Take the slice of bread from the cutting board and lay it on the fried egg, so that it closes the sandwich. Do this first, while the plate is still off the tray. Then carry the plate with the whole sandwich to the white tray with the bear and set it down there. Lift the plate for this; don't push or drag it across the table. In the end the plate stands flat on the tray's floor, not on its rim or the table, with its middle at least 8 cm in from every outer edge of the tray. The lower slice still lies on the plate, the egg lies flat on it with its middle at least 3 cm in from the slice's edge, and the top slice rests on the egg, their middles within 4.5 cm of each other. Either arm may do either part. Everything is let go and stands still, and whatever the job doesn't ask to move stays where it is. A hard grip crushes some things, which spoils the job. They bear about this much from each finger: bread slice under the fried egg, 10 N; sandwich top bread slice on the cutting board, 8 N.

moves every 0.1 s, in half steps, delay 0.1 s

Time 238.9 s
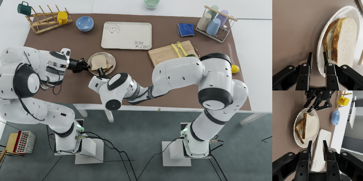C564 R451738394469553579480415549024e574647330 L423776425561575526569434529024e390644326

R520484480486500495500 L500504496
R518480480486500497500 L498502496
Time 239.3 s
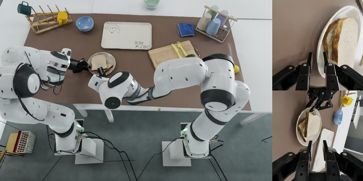C564 R452737392470557577478418553024e575647328 L423777425560576526570435529024e390644327

R516478483488500499500
R514482485492500499500
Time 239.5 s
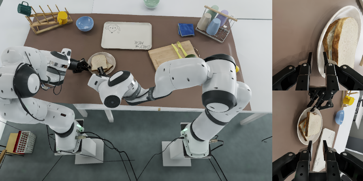C564 R453735391471559575478419555024e576646328 L423777425560576526570435529024e390644327

R511488489494500501500
R511494489
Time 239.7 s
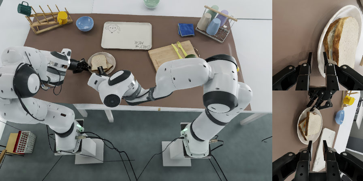C564 R453734391471559575477420555024e577646327 L423777424560576526570435530024e390644327

R511496489494500499500
R511496489494500499500
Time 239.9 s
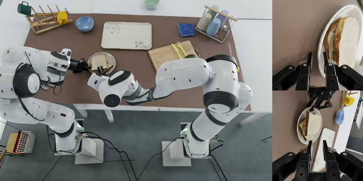C564 R453734391471560575478420555024e577646327 L423777424560576526570435530024e390644327

R511494491
R509494495
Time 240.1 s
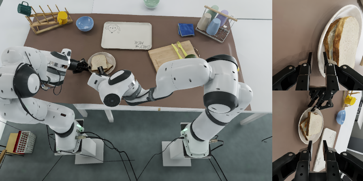C564 R453734390471561574477421557024e577646327 L423777424560576526570435530024e390644327

R506496497
R504498498
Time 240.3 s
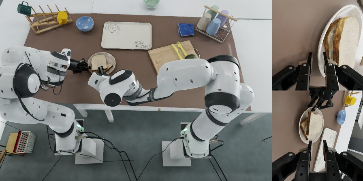C564 R454734390471561574477421557024e578645326 L423777424560576526570435530024e390644327

hold
hold
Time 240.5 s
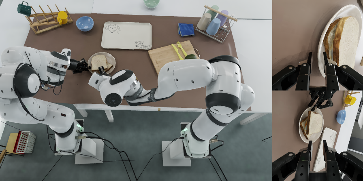C564 R454733390471561574477421557024e579645325 L423777424560576526570435530024e390644327

R498502502
R496502502
R496502502
R496502502
R496502500
R496502500
R496502500
R496502500
R496502500
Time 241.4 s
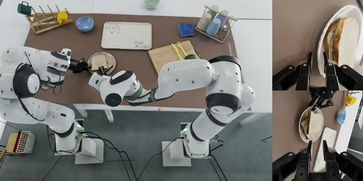C564 R454733390471561574477421557024e579645325 L423777424560576526570435530024e390644327

R496502500
R496502500
R496502502
R496502502
R496502502
R496502502 L500500500500500500476
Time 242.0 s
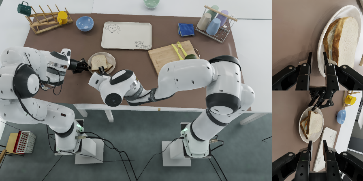C564 R454733390471561574477421557024e579645325 L423777424560576526570435530024e390644326

R496502502 L500500500500500500476
R496502502 L498500500500500500477
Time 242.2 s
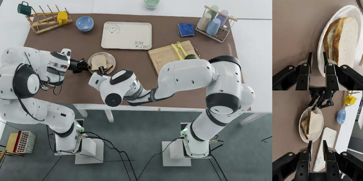C564 R454733390471561574477421557024e579645325 L423777424560576526570435530016e390644326

R496502502 L498500500500500500492
R496502502 L496496500500500500495
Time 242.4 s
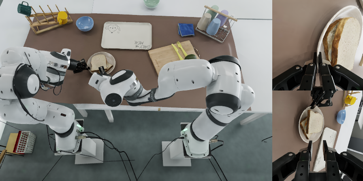C564 R454733390471561574477421557024e579645325 L423777424560576526570435530005e389644326

R496502502 L496490500500500500495
L496478500500500500495
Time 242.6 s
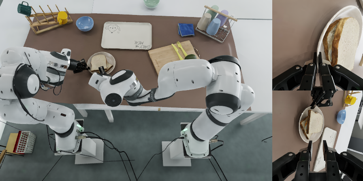C564 R454733390471561574477421557024e579645325 L423777424560576526569435530005e389644326

L498466500
L500452500
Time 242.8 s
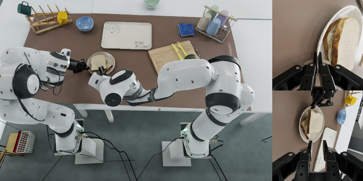C564 R454734390471562573477421557024e579645326 L423776424560576526569435531005e389644325

L502442498
L504442496
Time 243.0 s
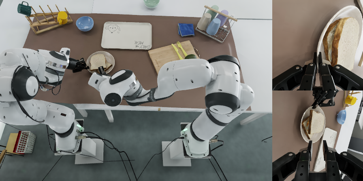C564 R454734390471562573477421557024e578645326 L422774425559576526570435531005e389644323

L505444494
L507458493
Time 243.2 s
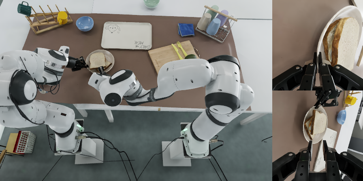C564 R454734390471562573477421557024e578645326 L422771425559576527570436531005e388645319

L507472493
L507484493
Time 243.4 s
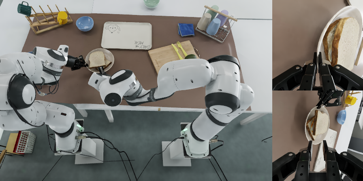C564 R454734390471562573477421557024e578645326 L422768425559576528569435531005e388645316

L507490495498506498495
L507492495498506498495
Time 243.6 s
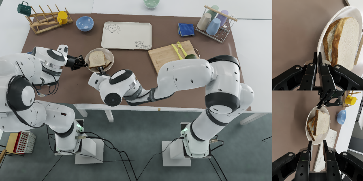C564 R454734390471562573477421557024e578645326 L422767424559576528569435531005e388645315

L506492499
L504492502
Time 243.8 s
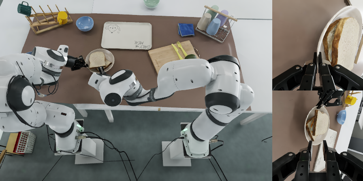C564 R454734390471562573477421557024e578645326 L422767424560576526570435530005e388645315

L502492504
L501494506
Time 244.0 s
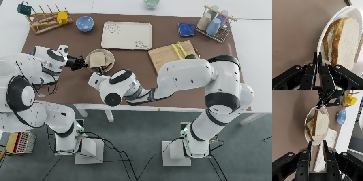C564 R454734390471562573477421557024e578645326 L423767423560576526570435530005e388645314

L499496506
L500498504
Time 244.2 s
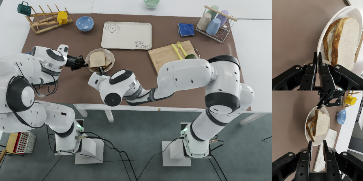C564 R454734390471562573477421557024e578645326 L423766424560575526569434530005e388645314

hold
hold
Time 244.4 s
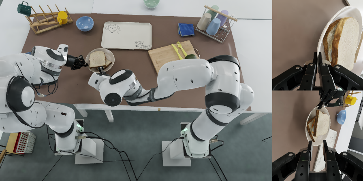C564 R454734390471562573477421557024e578645326 L423766424560575526569434529005e388645314

hold
L510500517
L519498532
L537498556
L551502575
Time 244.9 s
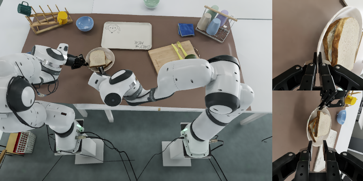C564 R454734390471562573477421557024e578645326 L423764426560575527569434529005e388645315

L547510569
L552520578
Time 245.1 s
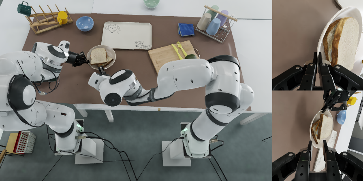C564 R454734390471562573477421557024e578645326 L426762429560575526570434528005e389645317

L556526584
L557526590
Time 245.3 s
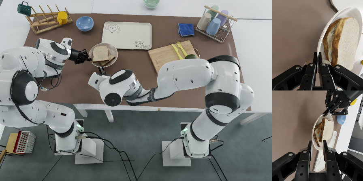C564 R454734390471562573477421557024e578645326 L429762434561575526570434528005e390644322

L563524597
L562526603
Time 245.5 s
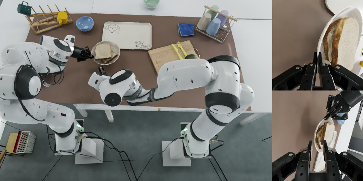C564 R454734390471562573477421557024e578645326 L433762439561575525570434528005e392644328

L562526603
L562528603500494502495
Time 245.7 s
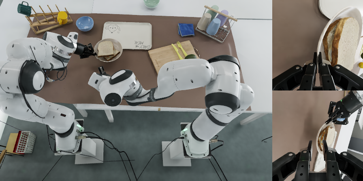C564 R454734390471562573477421557024e578645326 L437762445561575524570434528005e394645334

L562528603500494502495
L562528601500494502495
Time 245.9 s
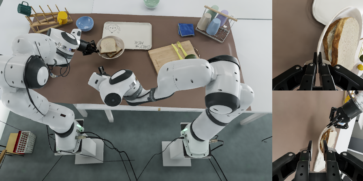C564 R454734390471561573477421557024e578645326 L441762451561575524570434528005e396645340

L562528603500494502495
L562528603502494502495
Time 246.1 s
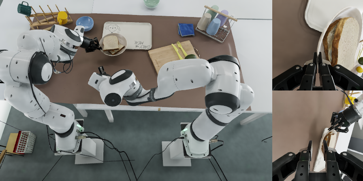C564 R454734390471561573477421557024e578645326 L445762457561575524570434528005e398647345

L560528603
L560530603
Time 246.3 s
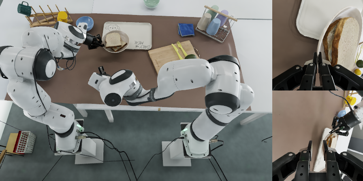C564 R454734390471561573477421557024e578645326 L449762463561575524569434529005e400648350

L562532603
L560532601
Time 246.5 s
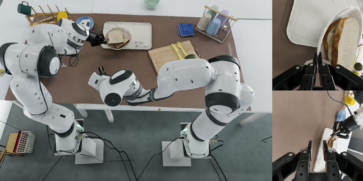C564 R454734390471561573477421557024e578645326 L453761469562575525569434529005e402650355

L560538601
L560544601
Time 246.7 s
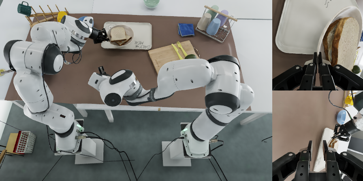C564 R454734390471561573477421557024e578645326 L457761475562574525568433529005e404652360

L550546583
L543556575
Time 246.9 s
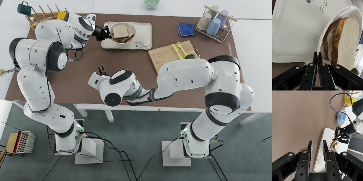C564 R454734390471561573477421557024e578645326 L461762481562574525568433529005e406655364

L538566566
L529572551
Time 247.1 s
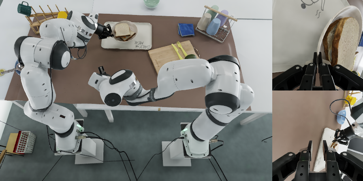C564 R454734390471561573477421557024e578645326 L463763486562574525568433529005e408658369

L524576539
L517576528
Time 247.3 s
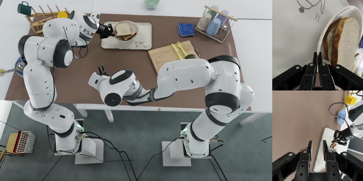C564 R454734390471561573477421557024e578645326 L465766489562575525569434529005e409660372

L512574519
L509562515
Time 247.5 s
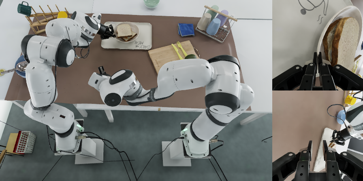C564 R454734390471561573477421557024e578645326 L466770490561575524569434530005e410662374

L509550513
L509538513
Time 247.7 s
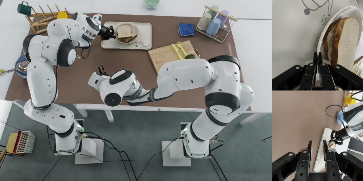C564 R454734390471561573477421557024e578645326 L466773490560576523570435531005e411663375

L509530513
L507528513
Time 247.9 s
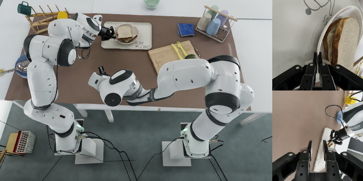C564 R454734390471561573477421557024e578645326 L466773490560576523570435531005e411664376

L507528513
L507526511504498500514
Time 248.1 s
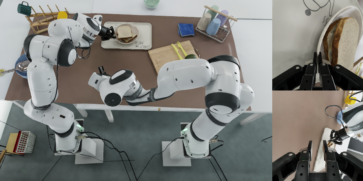C564 R454734390471561573477421557024e578645326 L466774490560576524570435530005e411664376

L507518509502498500512
L502500504502500500512
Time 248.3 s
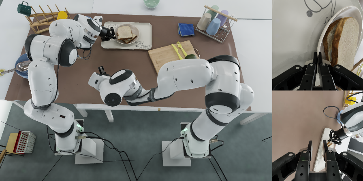C564 R454734390471561573477421557024e578645326 L466776491560576525570435530010e412665377

L494488499
L481474490
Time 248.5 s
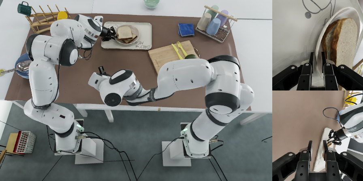C564 R454734390471561573477421557024e578645326 L467776492560575526569434530017e412665378

L468466481
L451442471
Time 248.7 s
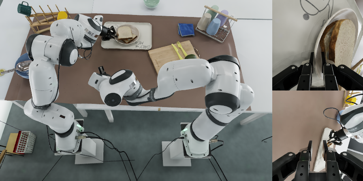C564 R454734390471561573477421557024e578645326 L467775493560575527569434530017e412665378

L438420460
L427394446
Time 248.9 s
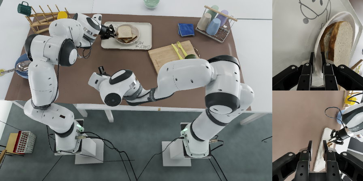C564 R454734390471561573477421557024e578645326 L464772494560575528569434529017e411664376

L420376434494504501500
L434408433490504501500
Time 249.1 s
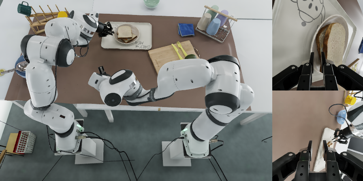C564 R454734390471561573477421557024e578645326 L461764494560574530569433528017e409661373

L454448437490502503500
L472488443488502503500
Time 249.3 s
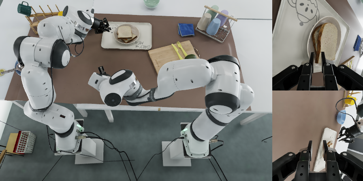C564 R454734390471561573477421557024e578645326 L457755493561573530568432527017e406657368

L483514452487502505500
L486520458487502505500
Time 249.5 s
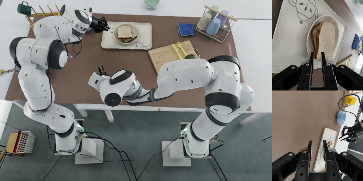C564 R454734390471561573477421557024e578645326 L455753491562573530568431527017e405655366

L488516463489502505500
L489508471491502505500
